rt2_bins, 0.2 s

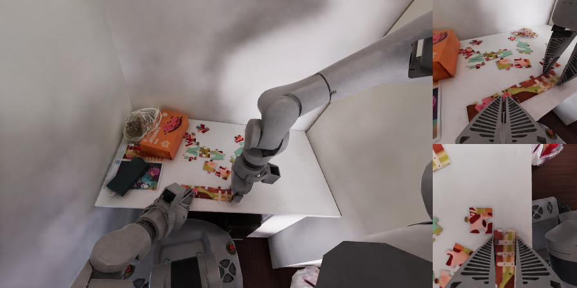R 277 -191 17, 1 0 -100, -97 23 -1, 41. L 302 -35 18, 59 -50 -64, -65 -76 0, 5. Base. Head -14 52. Camera 53 9 625, 59 -23 -77, -19 -97 15

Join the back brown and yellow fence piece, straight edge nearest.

0 127 128 128 128 128 128 173 128 128 128 128 128 128 242 128 128 128 128 128
